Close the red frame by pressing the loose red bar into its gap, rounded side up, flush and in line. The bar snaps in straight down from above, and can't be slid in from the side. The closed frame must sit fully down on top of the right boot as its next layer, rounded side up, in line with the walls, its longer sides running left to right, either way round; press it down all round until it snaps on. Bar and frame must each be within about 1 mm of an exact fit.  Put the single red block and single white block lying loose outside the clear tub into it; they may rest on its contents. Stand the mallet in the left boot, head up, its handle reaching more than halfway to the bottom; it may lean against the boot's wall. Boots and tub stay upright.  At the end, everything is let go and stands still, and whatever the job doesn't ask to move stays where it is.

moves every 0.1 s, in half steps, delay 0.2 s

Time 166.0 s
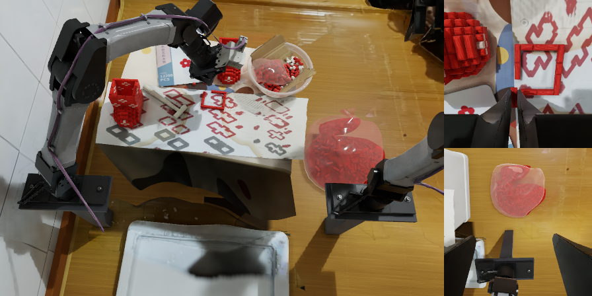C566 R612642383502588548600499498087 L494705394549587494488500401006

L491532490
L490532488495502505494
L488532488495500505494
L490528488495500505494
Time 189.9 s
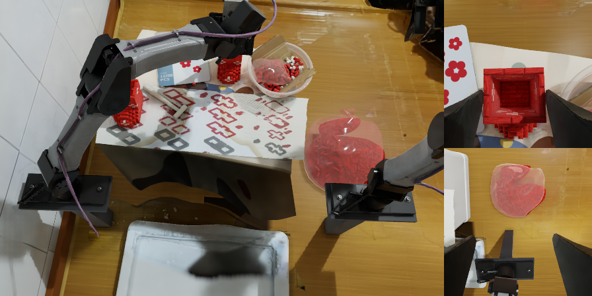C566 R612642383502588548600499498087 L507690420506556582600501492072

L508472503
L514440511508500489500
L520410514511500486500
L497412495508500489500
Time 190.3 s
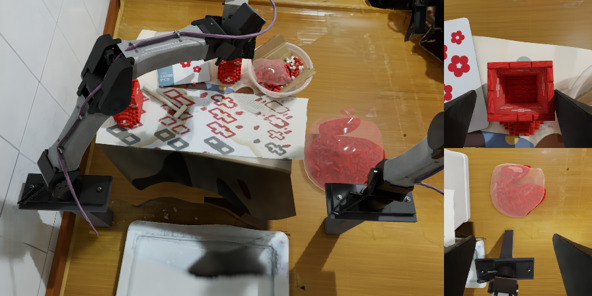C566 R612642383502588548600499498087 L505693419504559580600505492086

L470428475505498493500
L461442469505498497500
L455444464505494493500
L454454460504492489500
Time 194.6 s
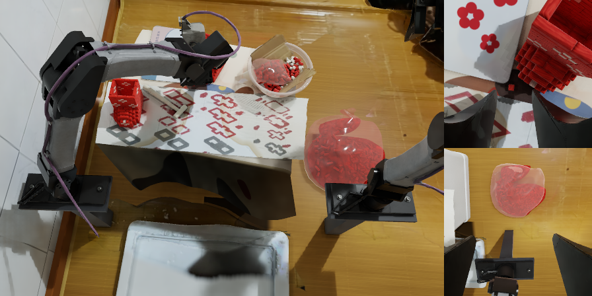C566 R612642383502588548600499498087 L480706401488571569599502515032

hold
hold
hold
hold
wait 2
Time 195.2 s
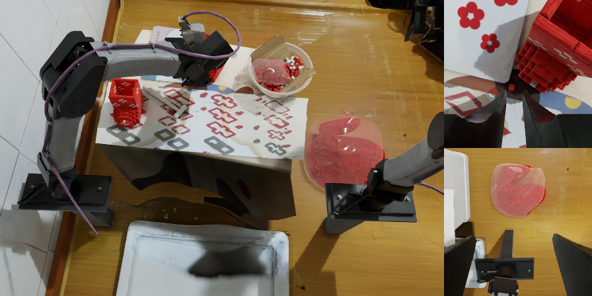C566 R612642383502588548600499498087 L480706401488571569599502515018

hold
L501510504500512498500
L499520506500520498500
L488528500497524504500
L476538496494520511500
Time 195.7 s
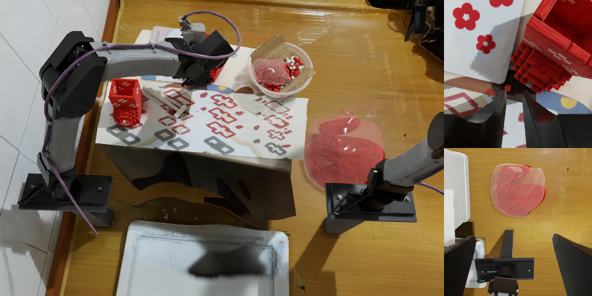C566 R612642383502588548600499498087 L482705402492571570599499512018

L476538496494516511500
L481536495496514510500
L482532497497512508500
L482530497497508508500
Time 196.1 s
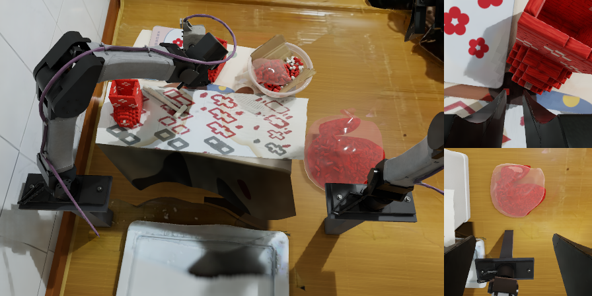C566 R612642383502588548600499498087 L481709402499571571600499503018

L482530499497506506500
L484526497497504506500
L482524497495502505500
L484522497497502506500
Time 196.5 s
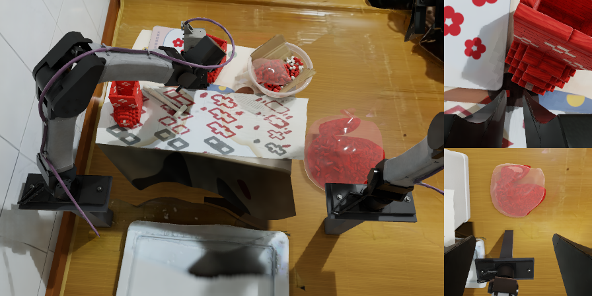C566 R612642383502588548600499498087 L481710402501571571600499500018

L484520497497502506500
L484520497497500506500
L484520497497500506500
L486516498
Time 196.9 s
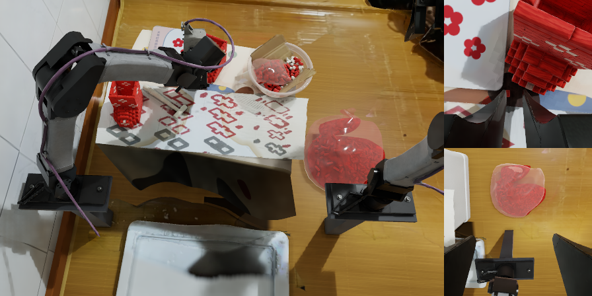C566 R612642383502588548600499498087 L481711402501571570600499499018

L490514498
L496508499
L500506500
L500504500
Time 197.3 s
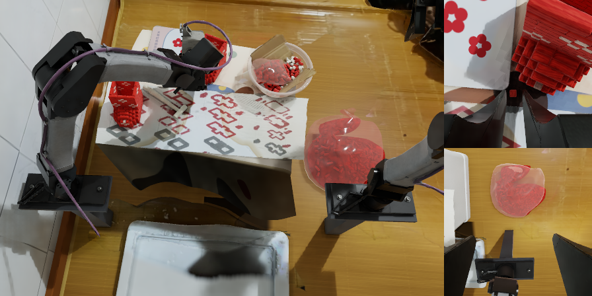C566 R612642383502588548600499498087 L479713402500572570600501499018

L500504500
L500504500
L500504500
L500504500
L500504500
L500504500
L500504500
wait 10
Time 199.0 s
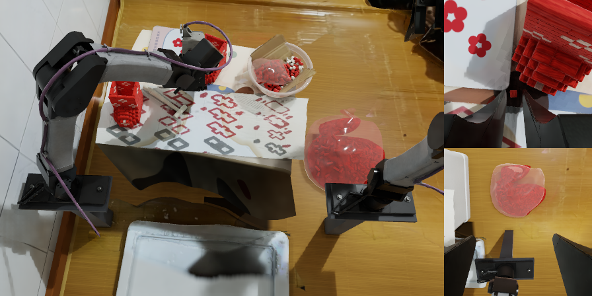C566 R612642383502588548600499498087 L479713402500572570600502499018

L500502502
L499502504
L497504504
hold
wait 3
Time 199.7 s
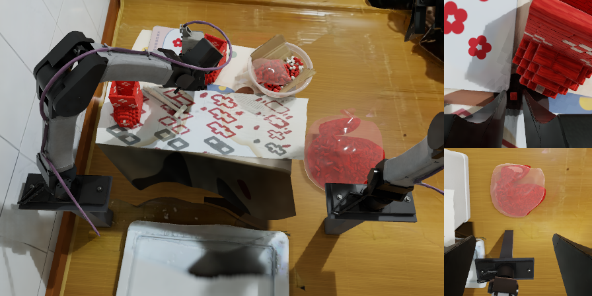C566 R612642383502588548600499498087 L479713402500572570600501499018

L500500498500502502482
L498500498500502502482
L498500500500500500494
L500500500500500500494
L500500500500500500494
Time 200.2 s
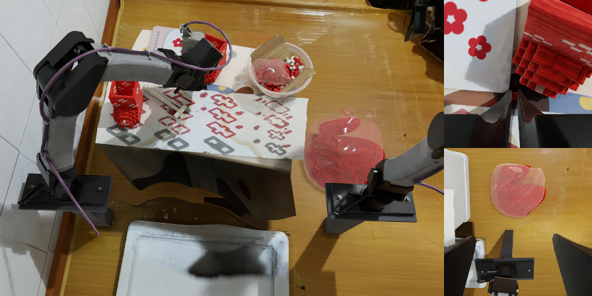C566 R612642383502588548600499498087 L479713402500572570600501499006

L500500498
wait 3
L497474493500500498494
L494450487503500496494
L503406480505500493494
L518364481508500487494
L539356484513508484494
L563362488518518481494
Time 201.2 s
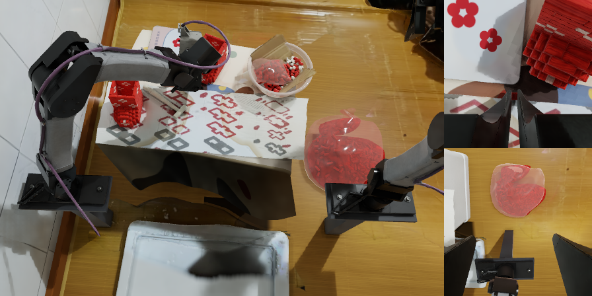C566 R612642383502588548600499498087 L476710399497574567600506498006

L577384491517528483494
L584402494516538487494
L597412500516542487494
L605416504516542487494
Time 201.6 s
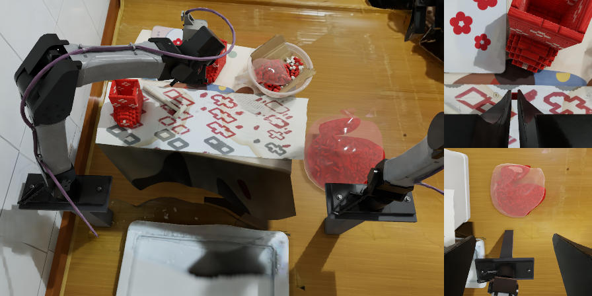C566 R612642383502588548600499498087 L483697397506571571599501490006

L599426503516540491494
L599446505514538492494
L601462505511538496494
L605464506511538496494
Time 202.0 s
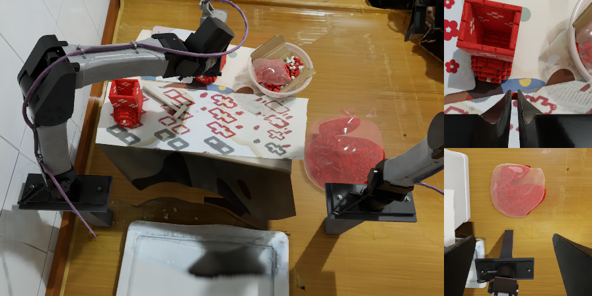C566 R612642383502588548600499498087 L497687398524564573596496471006

L607462506512538492494
L608460506512538490494
L608462506512536492494
L610466507512538492494
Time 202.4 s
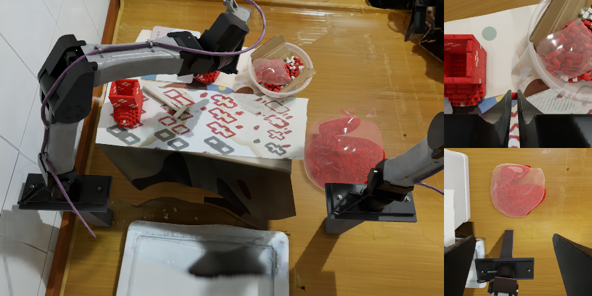C566 R612642383502588548600499498087 L510686401537561570590496456006

L610470507514538490494
L608472506514538490494
L607478506514540490494
L608480506514542490494
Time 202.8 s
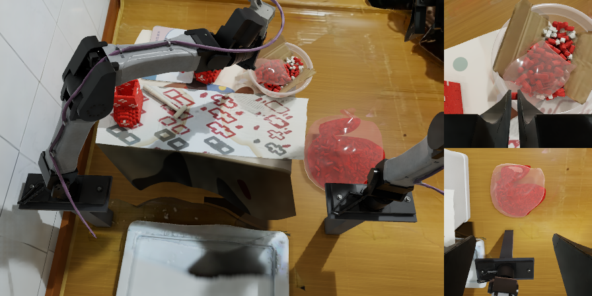C566 R612642383502588548600499498087 L525685404550556566581496442006

L597482502512540490494
L593490504514544490494
L590494505514546488494
L573490500512538490494
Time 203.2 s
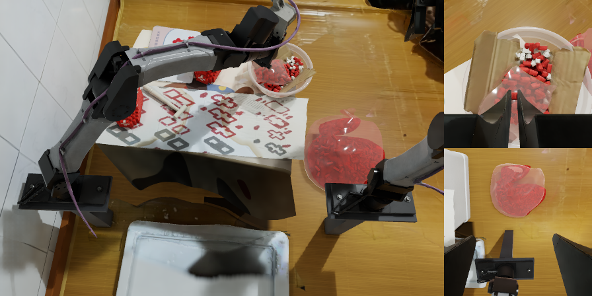C566 R612642383502588548600499498087 L539687407562551559570498428006

L555500501509530493494
L546498506508522491494
L541498509508518491494
L535500510506516491494
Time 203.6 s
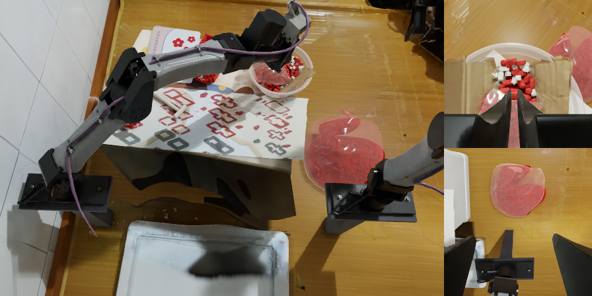C566 R612642383502588548600499498087 L550692407573548549557499418006

L527492507505512493494
L519486505505508493494
L516482503505506493494
L514484502506506491494
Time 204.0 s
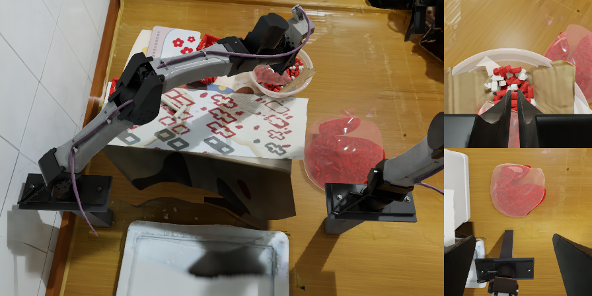C566 R612642383502588548600499498087 L553697408576547545552500414006

L512492502503506492494
L506508499
L503520496
L501518496
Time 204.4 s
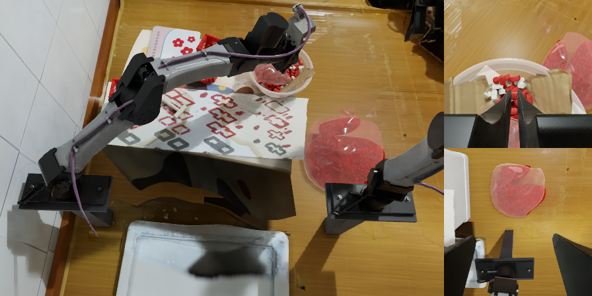C566 R612642383502588548600499498087 L555695409578543546551500414006

L500514498
L500508498
L502504498
L502504498
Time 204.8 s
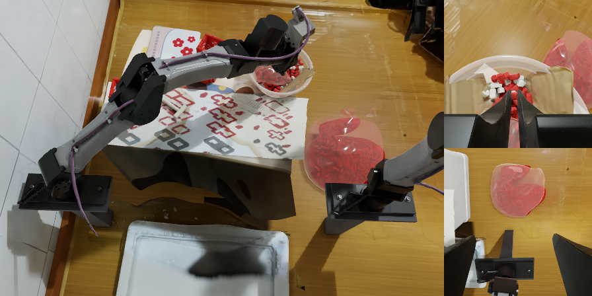C566 R612642383502588548600499498087 L555697409578543545550500414006

L502506498
L502504500
L500504500
hold
hold
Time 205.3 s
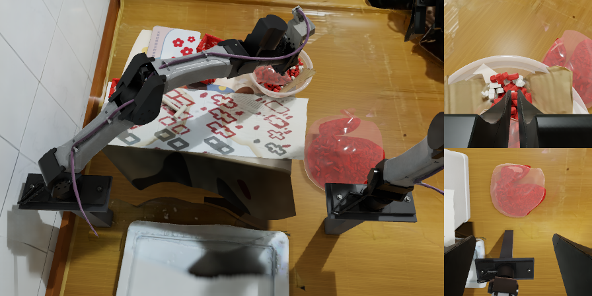C566 R612642383502588548600499498087 L555697408579543544549500413006

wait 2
L500500500500500500516
L500500500500500500516
L500500500500500500513
hold
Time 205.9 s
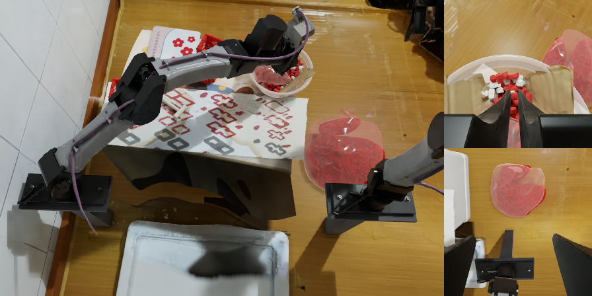C566 R612642383502588548600499498087 L555697408579543544549500413014

hold
hold
hold
L500454500503500496500
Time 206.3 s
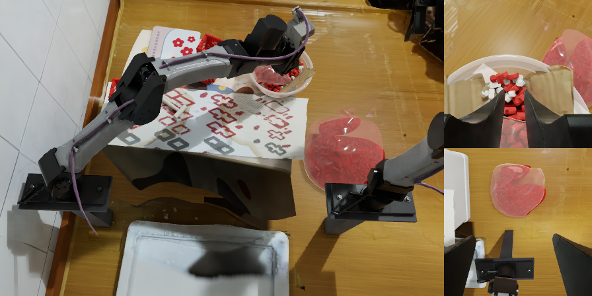C566 R612642383502588548600499498087 L555697408579543544549500413021

L502408500506500491500
L494360497508500487500
L500354500511500484500
L494314497512500480500
L496324497512498480500
L500340500514498480500
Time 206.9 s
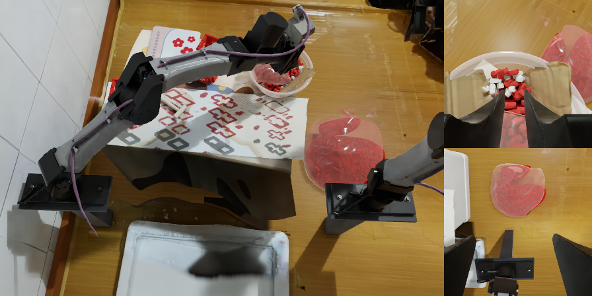C566 R612642383502588548600499498087 L554695408577546543549500413021

L470364495508496487500
L439388488503494496500
L435402489500494498500
L428402506501482496500
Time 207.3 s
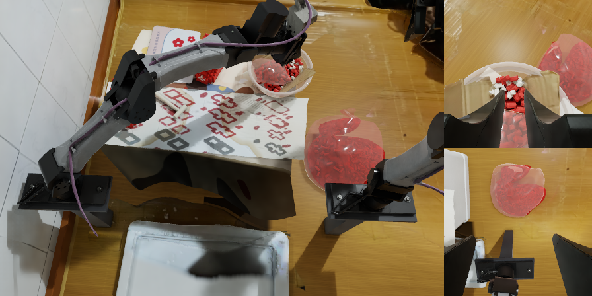C566 R612642383502588548600499498087 L550684406578546544549500413021

L420414517498472498500
L435430513498474498500
L430438518498470500500
L417446520496464501500
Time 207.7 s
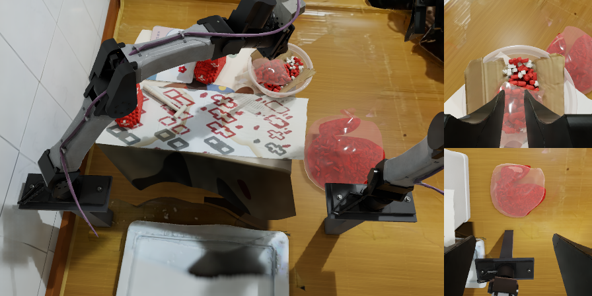C566 R612642383502588548600499498087 L542679407574548547554500416021

L413450522496462501500
L408446527496460499500
L404446526498460498500
L402450526498460498500
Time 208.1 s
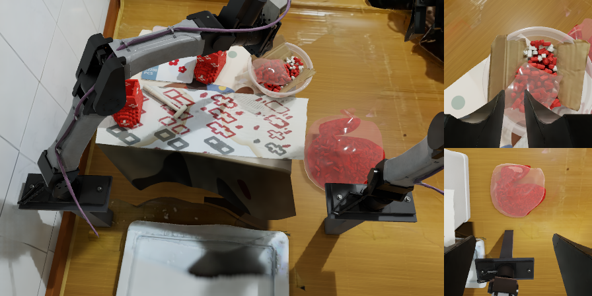C566 R612642383502588548600499498087 L531680409564554554565500424021

L400454526498460498500
L400456526498460500500
L403460522498460500500
L409464521500462498500
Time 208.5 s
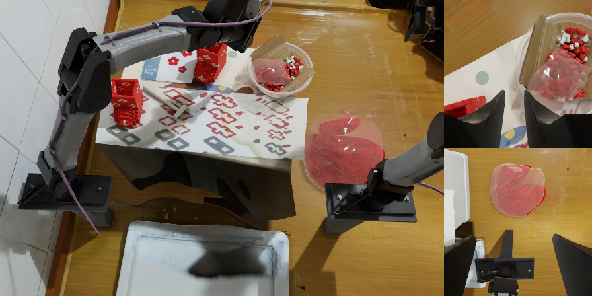C566 R612642383502588548600499498087 L517681413552559562576500436021

L420466517503466496500
L429468514503472496500
L441464512505476497500
L456458511505480495500
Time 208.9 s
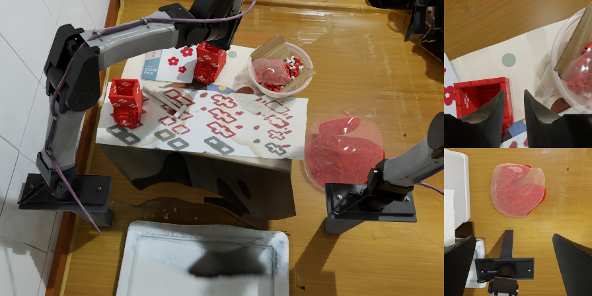C566 R612642383502588548600499498087 L504683416540563567585502448021

L466456508507484493500
L471458505507488493500
L473460505508490491500
L474460508510490491500
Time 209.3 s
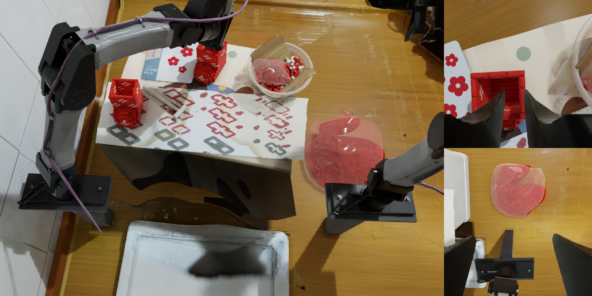C566 R612642383502588548600499498087 L499686418534565568588502453021

L475458506510492491500
L477458506507492493500
L477458504507494493500
L483456505507494493500
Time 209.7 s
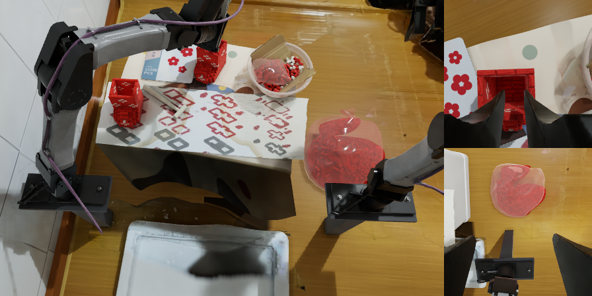C566 R612642383502588548600499498087 L496688419533564569589502455021

L487454502507494493500
L492450501507496493500
L492450499507496493500
L492450499507496493500
